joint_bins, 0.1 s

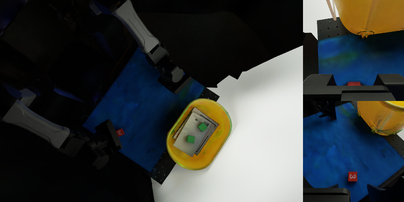R joints 0 106 79 -39 -34 -52, 407 -184 82, 33 56 -76, 86 -51 -1, 73. L joints -11 121 84 -19 0 0, 482 159 17, 56 -11 -82, -19 -98 0, 26. Camera 517 -55 1066, -6 9 -99, 83 56 0

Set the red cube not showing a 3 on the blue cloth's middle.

128 128 128 128 128 128 253 126 123 131 121 129 130 0
